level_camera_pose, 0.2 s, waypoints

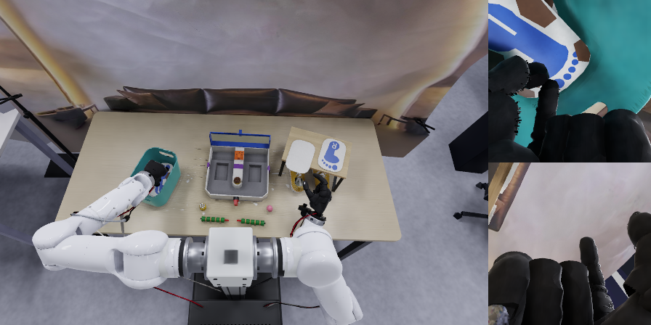R 281 1031 505, -59 -44 68, -79 11 -60, 35, tips -47 -122 198, -26 -164 198, -42 -128 96, -29 -131 86, -8 -124 84. L -387 1181 579, 0 100 -1, 10 1 99, 21, tips -12 138 198, -9 162 184, -28 134 93, -16 135 89, 2 128 78. Camera 1279, 1 87 49, 100 -1 0
R570758376441456568421511440035t500500500i500500500m500500500r500500500l500500500 L403795395500600499510501599021t500500500i500500500m500500500r500500500l500500500

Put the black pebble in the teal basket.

R569759377451449570419498442035 L404795395500600500510500599038t492492503i497507504
